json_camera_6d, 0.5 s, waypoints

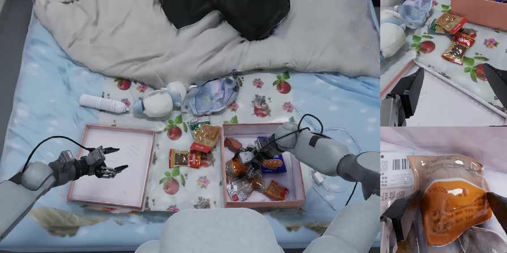R 188 168 1382, -49 43 76, -26 -90 35, 76. L -236 110 1178, 67 -12 73, 51 79 -35, 65. Camera 1365, -1 -40 -92
{"right": {"position": [0.188, 0.168, 1.382], "rotation": [-0.833, 0.023, -0.553, -0.255, -0.902, 0.347], "gripper": 0.076}, "left": {"position": [-0.236, 0.110, 1.178], "rotation": [0.536, -0.606, -0.587, 0.512, 0.787, -0.345], "gripper": 0.065}}

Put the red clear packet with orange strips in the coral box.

{"right": {"position": [0.185, 0.140, 1.327], "rotation": [-0.847, -0.019, -0.532, -0.202, -0.914, 0.353], "gripper": 0.077}, "left": {"position": [-0.236, 0.110, 1.179], "rotation": [0.536, -0.606, -0.588, 0.512, 0.787, -0.345], "gripper": 0.066}}
